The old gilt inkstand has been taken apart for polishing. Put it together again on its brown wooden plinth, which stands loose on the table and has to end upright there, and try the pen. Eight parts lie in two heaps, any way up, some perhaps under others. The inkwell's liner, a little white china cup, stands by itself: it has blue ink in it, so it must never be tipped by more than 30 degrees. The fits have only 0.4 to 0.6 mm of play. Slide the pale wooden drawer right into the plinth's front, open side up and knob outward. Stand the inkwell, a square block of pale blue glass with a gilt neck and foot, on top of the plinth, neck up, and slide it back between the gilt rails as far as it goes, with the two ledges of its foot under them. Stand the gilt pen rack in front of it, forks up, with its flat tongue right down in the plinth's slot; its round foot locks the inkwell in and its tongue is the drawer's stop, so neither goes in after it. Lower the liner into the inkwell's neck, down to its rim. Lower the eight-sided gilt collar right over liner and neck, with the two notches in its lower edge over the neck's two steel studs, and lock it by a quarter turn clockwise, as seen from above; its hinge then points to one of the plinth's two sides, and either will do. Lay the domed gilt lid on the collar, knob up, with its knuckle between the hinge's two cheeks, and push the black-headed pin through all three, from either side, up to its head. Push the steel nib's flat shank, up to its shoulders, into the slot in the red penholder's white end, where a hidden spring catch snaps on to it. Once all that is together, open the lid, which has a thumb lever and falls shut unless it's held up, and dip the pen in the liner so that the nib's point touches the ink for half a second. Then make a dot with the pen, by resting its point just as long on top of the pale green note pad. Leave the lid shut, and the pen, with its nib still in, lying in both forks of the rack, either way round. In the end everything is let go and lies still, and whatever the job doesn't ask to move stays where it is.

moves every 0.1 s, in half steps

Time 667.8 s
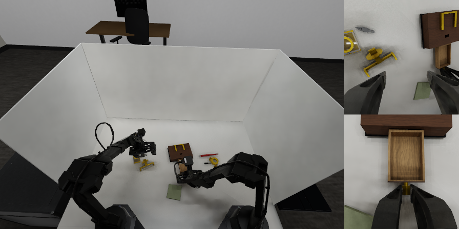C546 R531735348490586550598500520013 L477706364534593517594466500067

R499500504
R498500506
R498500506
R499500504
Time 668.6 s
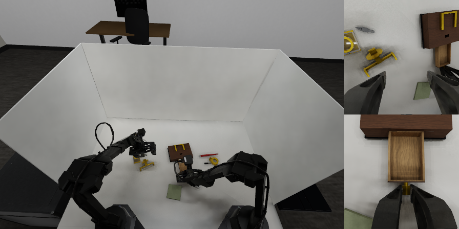C546 R530735349490586550598500520013 L477706364534593517594466500067

hold
R499500504500500500509 L519514520501508496495
R500500506 L539528540504516495495
R500500506 L547536549504520495495
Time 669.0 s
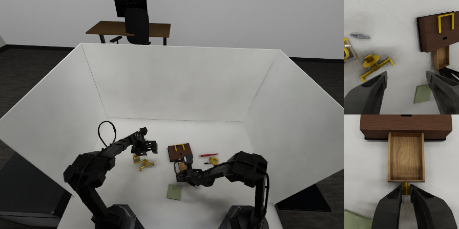C546 R530735350490586550598500520013 L480709368536592516593464495063

R498502506 L555538549504522495495
R501502504 L557538549504522493495
R501502504 L555536549504520493495
L554536551504520493495
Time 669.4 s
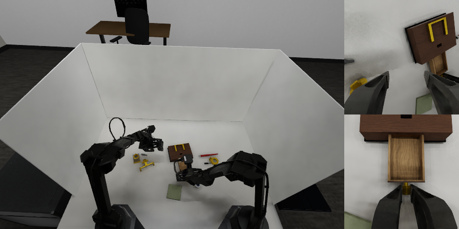C546 R530735351490586550598500520013 L489715377542590514590461482056

L556536551504522493495
L555536549504522495495
L558538546504520495495
L557538541504520495495
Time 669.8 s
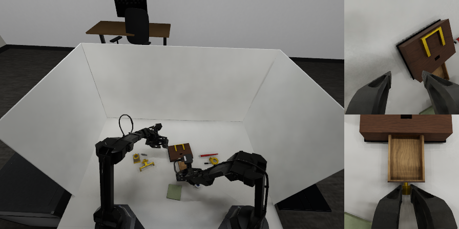C546 R530735351490586550598500520013 L498722386546588510586458471049

L550534535504518495495
L542534520503512497495
L535532510502506499495
L527524501501502498495
